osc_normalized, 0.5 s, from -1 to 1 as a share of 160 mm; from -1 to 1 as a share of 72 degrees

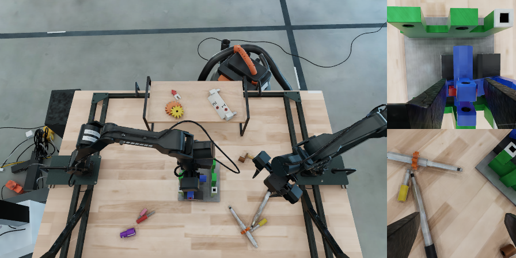R -99 -236 165, -24 46 -86, 75 64 14, 79. L -43 2 127, -14 -24 -96, -99 4 14, 35. Camera -295 -10 1042, 43 2 -90, 0 -100 -2

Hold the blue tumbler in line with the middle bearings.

[-0.045, -0.191, -0.013, -0.055, 0.030, -0.027, -0.99, 0.000, 0.000, 0.000, 0.000, 0.000, 0.000, 0.13]
